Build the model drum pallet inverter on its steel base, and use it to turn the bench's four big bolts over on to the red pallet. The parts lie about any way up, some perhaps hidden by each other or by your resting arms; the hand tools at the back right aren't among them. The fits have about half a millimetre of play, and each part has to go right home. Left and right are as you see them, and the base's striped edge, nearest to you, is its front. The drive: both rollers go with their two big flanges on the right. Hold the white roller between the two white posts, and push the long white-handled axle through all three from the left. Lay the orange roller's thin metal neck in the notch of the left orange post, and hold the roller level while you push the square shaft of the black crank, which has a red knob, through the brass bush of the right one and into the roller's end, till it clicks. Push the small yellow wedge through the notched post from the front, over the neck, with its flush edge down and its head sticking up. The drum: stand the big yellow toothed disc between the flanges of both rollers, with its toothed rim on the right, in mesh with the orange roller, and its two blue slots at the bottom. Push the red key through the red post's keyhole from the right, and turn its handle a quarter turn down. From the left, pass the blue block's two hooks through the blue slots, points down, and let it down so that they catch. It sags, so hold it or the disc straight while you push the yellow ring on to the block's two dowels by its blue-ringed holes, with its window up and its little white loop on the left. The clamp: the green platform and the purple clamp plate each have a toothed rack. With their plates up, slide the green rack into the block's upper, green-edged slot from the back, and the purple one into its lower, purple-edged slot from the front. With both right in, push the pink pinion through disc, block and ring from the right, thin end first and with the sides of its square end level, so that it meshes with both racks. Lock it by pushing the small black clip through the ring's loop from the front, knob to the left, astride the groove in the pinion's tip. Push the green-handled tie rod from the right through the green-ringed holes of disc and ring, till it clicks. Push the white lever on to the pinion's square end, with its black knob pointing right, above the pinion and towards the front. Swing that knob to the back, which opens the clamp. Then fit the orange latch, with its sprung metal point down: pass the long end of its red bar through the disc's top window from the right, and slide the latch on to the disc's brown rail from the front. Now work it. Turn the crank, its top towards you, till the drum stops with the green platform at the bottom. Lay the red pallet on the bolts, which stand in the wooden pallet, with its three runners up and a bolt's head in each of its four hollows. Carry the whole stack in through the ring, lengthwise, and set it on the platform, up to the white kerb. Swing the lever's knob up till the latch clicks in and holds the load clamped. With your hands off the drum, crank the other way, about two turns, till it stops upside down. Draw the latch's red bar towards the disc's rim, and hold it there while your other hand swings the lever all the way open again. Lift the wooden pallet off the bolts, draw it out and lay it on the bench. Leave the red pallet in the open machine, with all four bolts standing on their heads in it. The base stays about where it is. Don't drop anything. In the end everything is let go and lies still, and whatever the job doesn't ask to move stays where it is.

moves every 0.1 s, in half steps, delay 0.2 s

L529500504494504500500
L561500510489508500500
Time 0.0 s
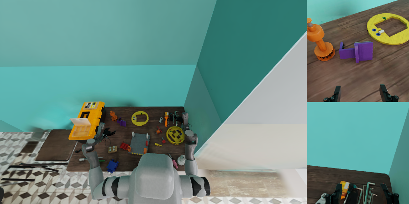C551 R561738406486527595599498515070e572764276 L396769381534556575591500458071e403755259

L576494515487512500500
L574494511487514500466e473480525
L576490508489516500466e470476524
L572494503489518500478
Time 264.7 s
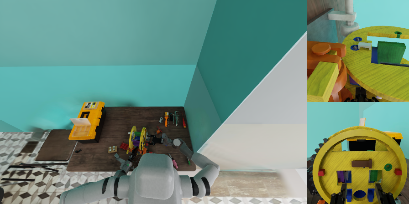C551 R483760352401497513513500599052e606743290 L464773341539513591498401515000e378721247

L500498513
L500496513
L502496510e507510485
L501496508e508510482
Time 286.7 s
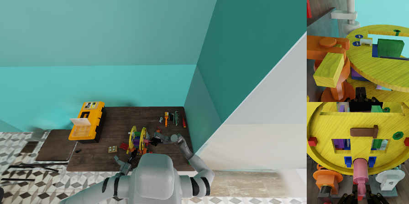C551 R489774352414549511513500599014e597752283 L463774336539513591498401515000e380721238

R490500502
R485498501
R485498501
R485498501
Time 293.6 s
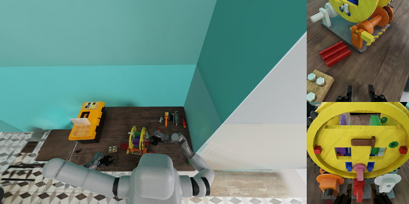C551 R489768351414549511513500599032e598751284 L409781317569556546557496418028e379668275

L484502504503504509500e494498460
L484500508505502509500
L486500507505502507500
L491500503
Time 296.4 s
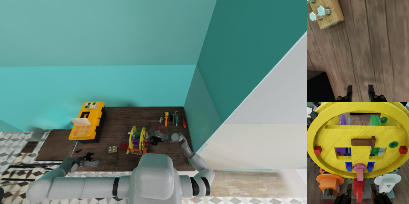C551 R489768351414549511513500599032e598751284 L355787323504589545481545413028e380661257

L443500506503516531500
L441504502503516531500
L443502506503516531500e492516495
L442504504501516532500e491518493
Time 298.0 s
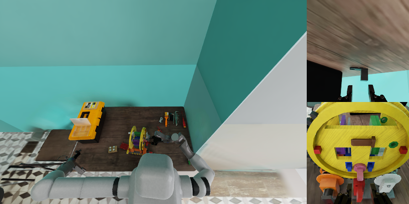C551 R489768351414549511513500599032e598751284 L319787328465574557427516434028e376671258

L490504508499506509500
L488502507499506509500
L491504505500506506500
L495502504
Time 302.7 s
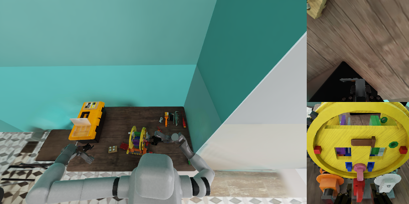C551 R489768351414549511513500599032e598751284 L352776338499592538440530426016e378665254

L569488502484496480490e492520495
L565488504487496481490e490526491
L569488513491496480490
L572488510487496481490
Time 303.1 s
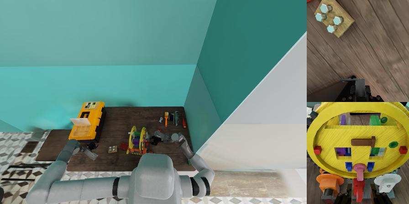C551 R489768351414549511513500599032e598751284 L367773338512595527448530420016e378667255

L567494507486498484490
L568498505485498482490e489532510
L572500503484496480490e486540509
L565498510487494483490
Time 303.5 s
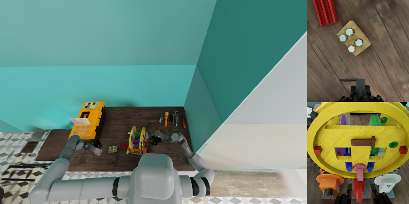C551 R489768351414549511513500599032e598751284 L380771339524596517455527415016e376671256

L565500510486494484490
L572506505483496483490
L570506506486496484490
L570506506486496484490
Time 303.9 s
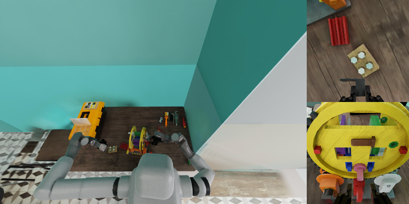C551 R489768351414549511513500599032e598751284 L395772340535593508462522410016e373681259

L574506505483496483490
L575506507485494482490
L574506509487492481490
L575506507487492481490
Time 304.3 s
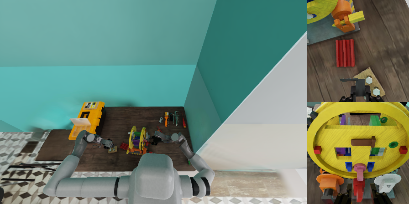C551 R489768351414549511513500599033e598751284 L409773341545589498468514406016e372695262

L577506508487494481490
L573506503486494484490
L572502503488492485490
L566502499488492485490
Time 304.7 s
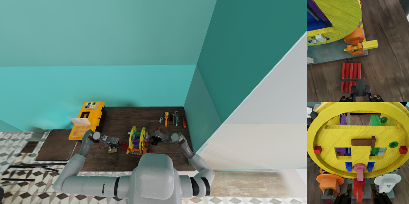C551 R489768351414549511513500599033e598751284 L424775342556582492476507403016e373705266

L544504497492496490490
L535502498495496491490
L537498497497494491490
L535500491497496492490e498490501
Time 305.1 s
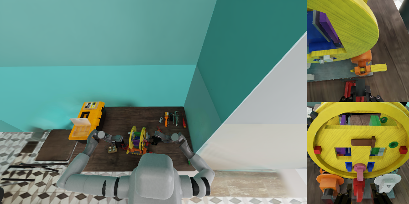C551 R489768351414549511513500599033e598751284 L434775342564577490481503402016e373709269

L526502490495496493490e499488503
L515500494497496497490
L512500498499498496490
L514500497499498496490
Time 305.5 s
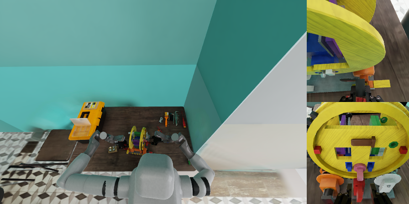C551 R489768351414549511513500599033e598751284 L440775341568573491485502401016e373708269

L514500497
L515502494497498497490
L515502494496498495490
L509502497
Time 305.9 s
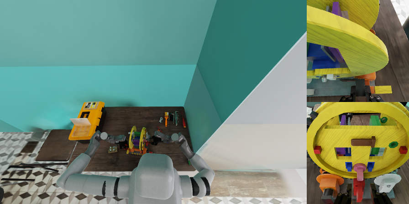C551 R489768351414549511513500599033e598751284 L443774341570571492486502401016e373708269

L503502497
Le498490501
hold
hold
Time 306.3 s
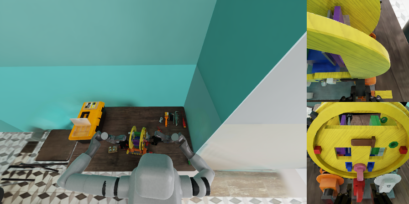C551 R489768351414549511513500599033e598751284 L445775341571570491487500401016e373709270

hold
hold
L500498504
L500496511501502502490
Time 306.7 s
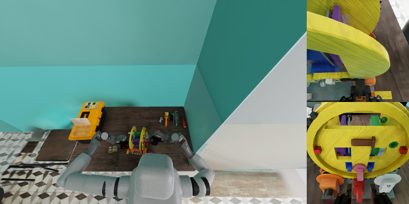C551 R489768351414549511513500599033e598751284 L444775340571570491487500401016e373708270

L500498513
L502498512
L501498508
L501498508
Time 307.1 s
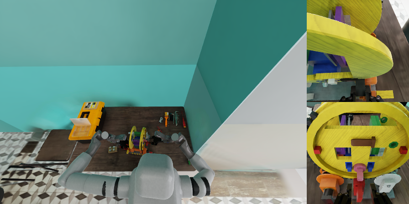C551 R489768351414549511513500599033e598751284 L445774341570570490486500401016e374709271

L501500508
L501500508
L501498508e500492506
L502498510e498490507
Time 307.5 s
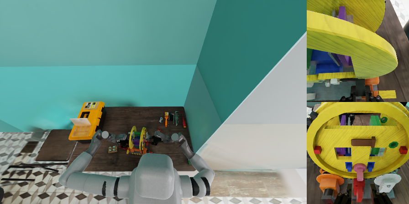C551 R489768351414549511513500599033e598751284 L445774343570570490486500401016e374709272

L499500509
L501500508
L502500506
L500500506
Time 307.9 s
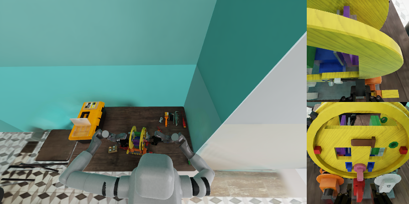C551 R489768351414549511513500599033e598751284 L445774344570571490486500401016e374709274

L502500510
L503500514
L502500512
L502500510
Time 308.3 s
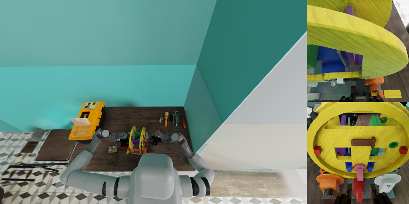C551 R489768351414549511513500599033e598751284 L445774346570571490486500401016e374709275

L501500508e500490506
L501500508e498488507
L498500507
L500500506
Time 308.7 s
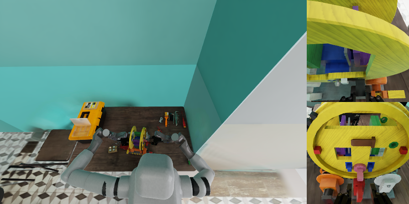C551 R489768351414549511513500599033e598751284 L445774347570571490486500401016e375710276

L501500508
L501500508
L502500510
L501500508
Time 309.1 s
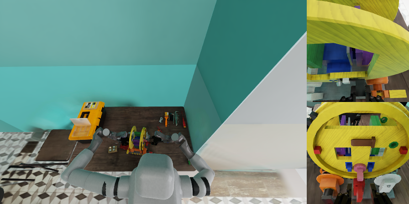C551 R489768351414549511513500599033e598751284 L445774348570570490486500401016e375709277

L501500508
L501500508
L501500508e500490506
L501500508e500488506
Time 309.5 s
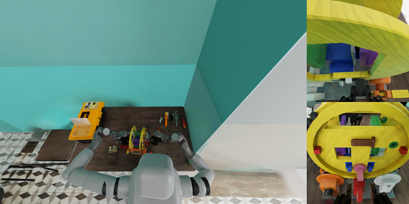C551 R489768351414549511513500599033e598751284 L446774349570570490486500401016e375709278

L501500508
L501500508
L501500508
L501500508
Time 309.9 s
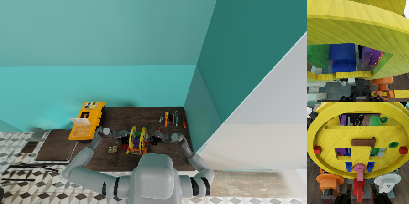C551 R489768351414549511513500599033e598751284 L446774350570571490486500401016e376709280

L502498510
L500498511
L500500511
L500500500
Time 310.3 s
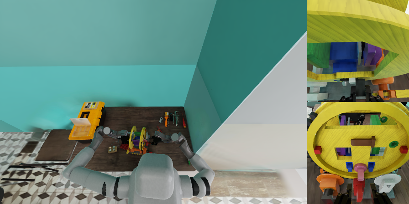C551 R489768351414549511513500599033e598751284 L446774351570570489485500401016e376709280

L500500500500500500490
hold
hold
hold
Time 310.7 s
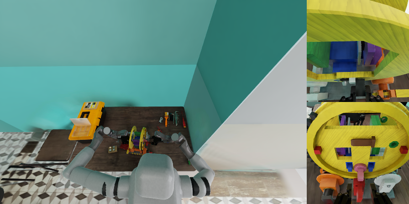C551 R489768351414549511513500599033e598751284 L446774351570571489485500401016e376709281

hold
L501500502500500500514
L501500502500500500512
L501500502500500500509
hold
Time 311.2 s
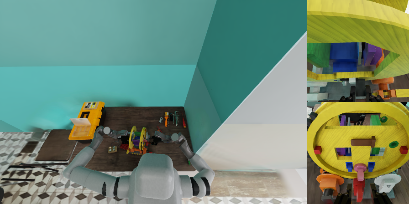C551 R489768351414549511513500599033e599751283 L446774351570570489485499401026e376709281

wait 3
R526508490500514500500 L490490502
R554516478500528500500 L480480503
R546518475499522498500 L481482505
R547516470496518501494 L474476505
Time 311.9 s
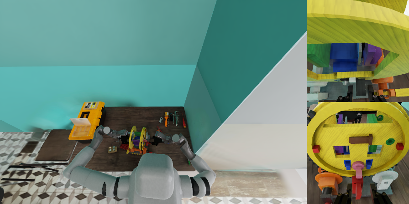C551 R495769351415549521523499597033e602751277 L444773351570570488485499401026e376709281

R558510472496524508494 L465466504
R558514472496522506500 L465466509
R556516467494520507500 L479482506
R563512468495522510500 L491498499
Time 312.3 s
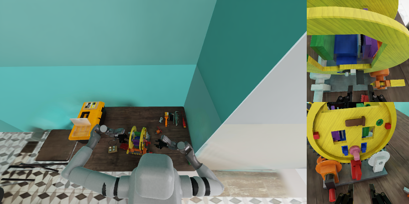C551 R505771345418547532537502593027e608748260 L439767352571570489485500401026e375707280

R564516466493522509500
R564518466492522507500
R564514466491520510500
R567516463491520510500
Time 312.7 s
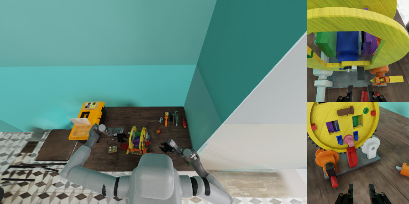C551 R517772340421542544551507586027e612741243 L438766352570570489485500401026e375705280

R570516464490522508500
R567516463490522508500 Le498486501
R568516464490522508500 Le499484503
R540512477493512505500
